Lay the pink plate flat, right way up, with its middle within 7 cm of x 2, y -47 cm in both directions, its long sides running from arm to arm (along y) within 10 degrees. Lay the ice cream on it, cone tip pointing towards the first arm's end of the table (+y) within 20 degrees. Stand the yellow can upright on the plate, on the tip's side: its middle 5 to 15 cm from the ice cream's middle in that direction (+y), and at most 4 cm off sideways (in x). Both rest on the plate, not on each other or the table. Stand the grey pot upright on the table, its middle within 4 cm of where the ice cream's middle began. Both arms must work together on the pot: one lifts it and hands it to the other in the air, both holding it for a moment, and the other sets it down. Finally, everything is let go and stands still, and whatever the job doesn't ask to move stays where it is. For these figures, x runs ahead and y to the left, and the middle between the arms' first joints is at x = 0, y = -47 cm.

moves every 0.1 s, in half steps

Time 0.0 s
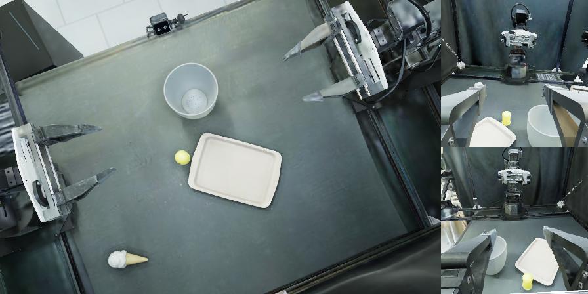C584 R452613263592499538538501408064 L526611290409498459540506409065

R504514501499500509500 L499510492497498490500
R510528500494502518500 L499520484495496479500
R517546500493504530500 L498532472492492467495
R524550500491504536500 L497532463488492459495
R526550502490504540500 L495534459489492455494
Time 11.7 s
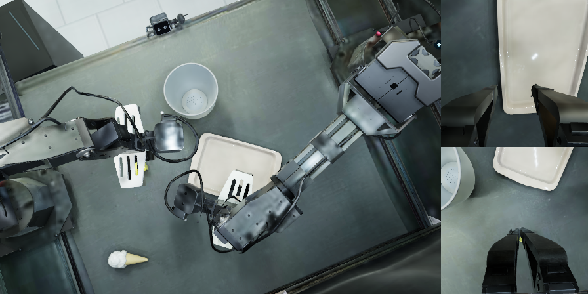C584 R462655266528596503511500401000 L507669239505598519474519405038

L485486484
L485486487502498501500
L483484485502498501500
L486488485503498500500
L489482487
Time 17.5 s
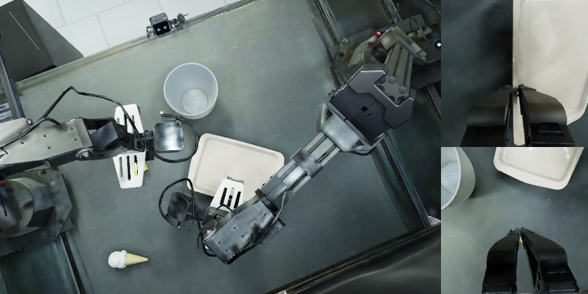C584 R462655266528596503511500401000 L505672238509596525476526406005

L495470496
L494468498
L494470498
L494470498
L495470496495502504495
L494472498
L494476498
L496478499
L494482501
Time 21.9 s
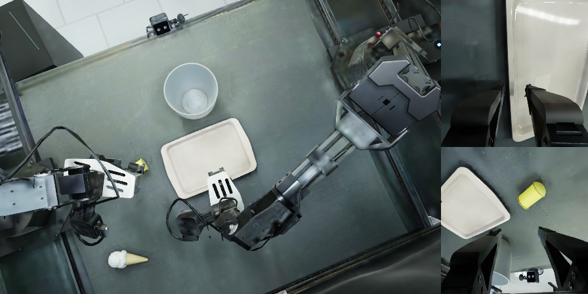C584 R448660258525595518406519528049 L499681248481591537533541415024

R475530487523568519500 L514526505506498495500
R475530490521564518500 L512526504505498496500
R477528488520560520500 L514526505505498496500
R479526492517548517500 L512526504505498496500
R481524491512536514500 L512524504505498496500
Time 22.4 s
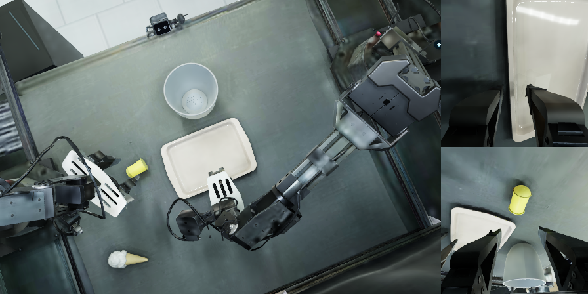C584 R445663256524595522425503567049 L499681248481591537533541415025

R483520493509526511500 L512524504505498496500
R484520495507520510500 L513524502505498496500
R488516496504512508500 L515524503506498495500
R488516496501506508500 L514524505505498496500
R490514497500502507500 L512524504505498496500
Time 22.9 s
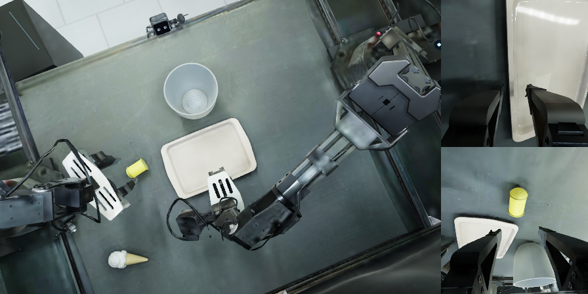C584 R444664255524594524435498576049 L499682248481591537533541415025

R490514497501502506500 L512524504505498496500
R490514497 L514524505506498495500
R490514497500502507500 L512522504505498496500
R490514497498502506500 L512522504505498496500
R490514497 L512522504505498496500
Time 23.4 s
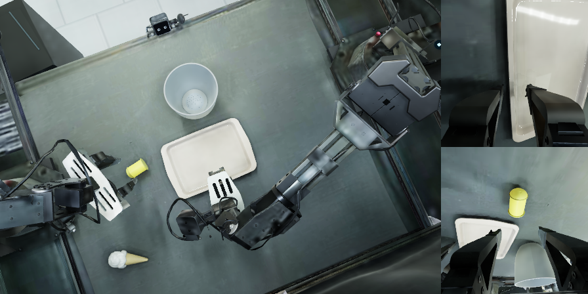C584 R444664255524594523436497577049 L499682248481591537533541415025

R490514497 L512522504505498496500
R490514497 L513524502505498496500
R490514497 L513522502505498496500
R488514499 L512520501505498496500
R490512500 L510520503505500496500
R488512499 L509522504505500496500
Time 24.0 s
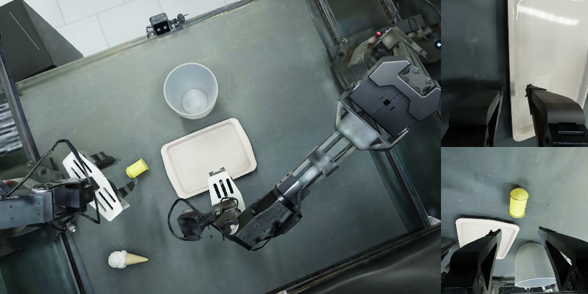C584 R444664255524594523436497577049 L499682248482591538534542416025

R490514497 L509522504
R488514499 L508520503
R488514499 L508520503
R488514499 L508520503
R488514499 L508520503
R488514499 L508520503
R488514499 L507514500
R493512500 L504510501
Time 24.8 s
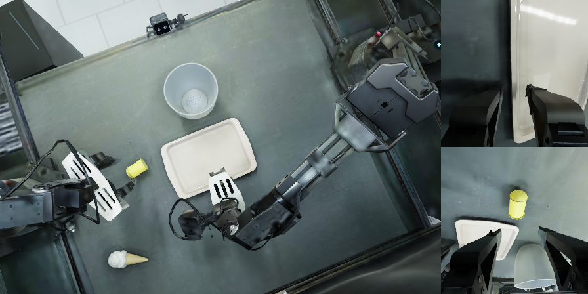C584 R444664255523594523436497577049 L500683249482590539534543416025

R494510501 L504508501
R496506499 L506510499
R496504499 L504510501
R497504500 L506510499
R497504500 L506510499
R497504500 L506508499
R497504500 L504510501
R497504500 L504508501
L504508501
L504508501
L504508501
R500520500500504500500 L506486499
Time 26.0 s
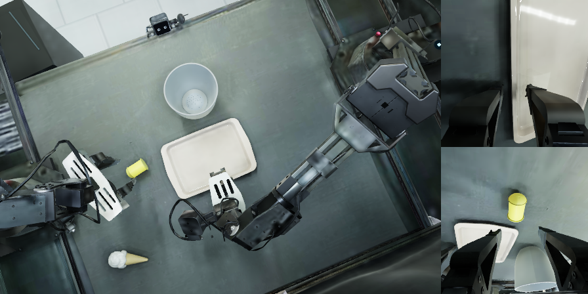C584 R443666255522595523436496577049 L500683249482590539534543416025

R502536501501510498500 L508466493
R502554504500512497500 L508440503493498500500
R502562507498514499500 L505418511484498505500
R504548505498510499500 L498422513484498508500
R502536504 L496430536479498509507
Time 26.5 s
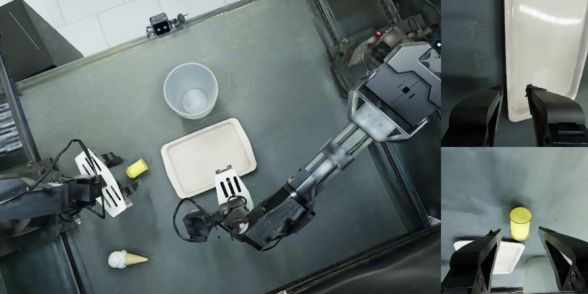C584 R444677255525595520443497582049 L504675249482592535536539415026

R502532504 L495438561475498511507
R502530504 L492434569469498512500
R501522506 L493436574469498515506
R500516503 L495438575471498516505
R500514503 L497442575470496518500
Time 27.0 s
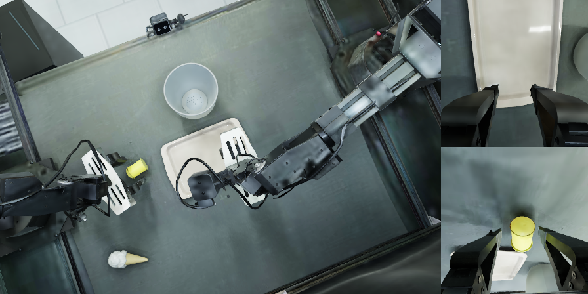C584 R444682255525595520444497583049 L504664263474595515536524410036

R500508503500498500460 L499444576471496519505
R499504502500498500460 L498444578472496522505
R496500502500498500464 L499448576472496522500
R496478502500498500472 L499442586473494527506
R496456502500498500473 L501434600471494533505
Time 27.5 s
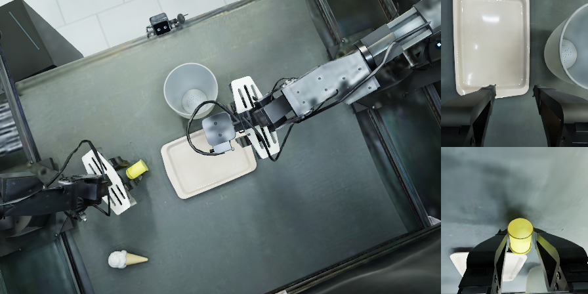C584 R444681255524595520445497583027 L505653280459591493539511408043

R500436503501498498473 L500444584476496530506
R508430503 L498462560483500523500
R509436501 L499478539489500515500
R512444501 L500484527492500511500
R512460501 L496488522494502508500
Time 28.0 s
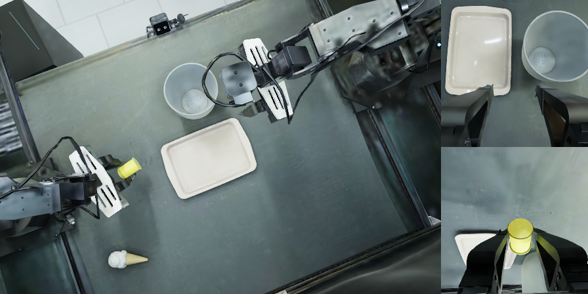C584 R443670256523595520444496583027 L505646290448584483540506408048

R512466501 L497492515
R512466501 L496496509
R512468501 L497500508
R512470501 L495500506
R512470501 L494498508
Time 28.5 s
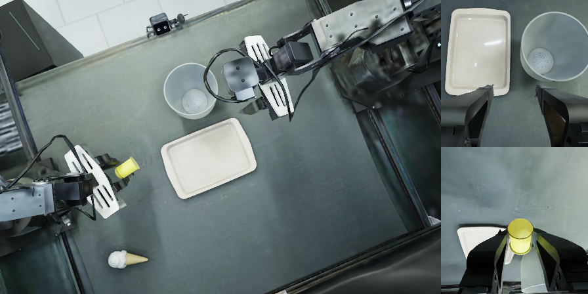C584 R443666256523595520444496583027 L505646291447583482540506408048

R510470500 L494498508
R510470500 L494498508
R512476501 L494498508
R510484503 L494498508
R512486501 L494498508
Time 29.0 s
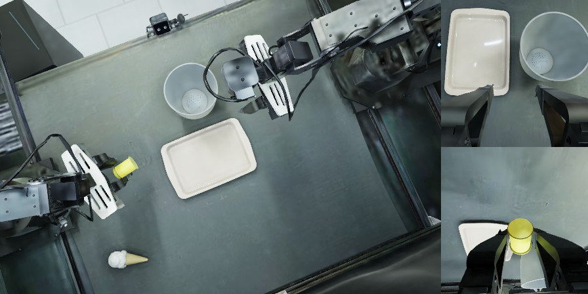C584 R443664256523595520444496583027 L505646291447583482539506408048

R512486501 L496498505
R512486501 L496498505
R512488501 L498498503
R510488503 L496498505
R512488501 L496500505
R512488501 L496498505
R510488503 L496498505
R512488501 L496498505
R512488501 L498498503
R512488501 L496500505
R512488501 L498500503
R522488504497488488490 L496500505
R531488505494476481490 L496500505
R545488510488458472490 L496500505
R551492512486448468490 L498498503
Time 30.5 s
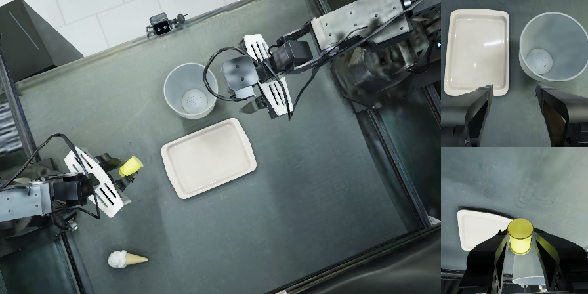C584 R446663256528594520433504574027 L505646291447583482539506408048

R555492516483444463490 L496498505
R559490514481446461490
R558492515477448461490
R557492514472450460490
R557490514468448459490
